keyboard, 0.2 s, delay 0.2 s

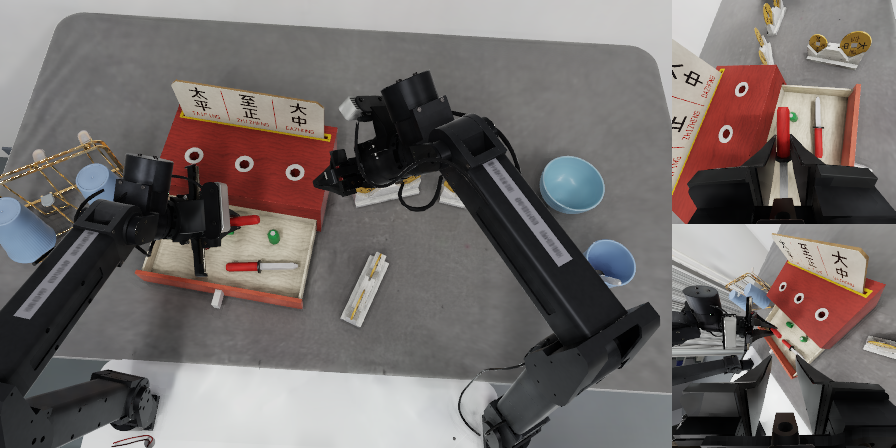R 3 623 325, -72 69 8, 63 61 48, 33. L -157 744 310, 57 76 31, 11 31 -95, 16. Camera 876, 2 92 38, 100 -2 0

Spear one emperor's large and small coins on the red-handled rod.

R> a8 f9 s11 k4 l1 z2 L> d14 r9 s2 i4 e7 l2 x16
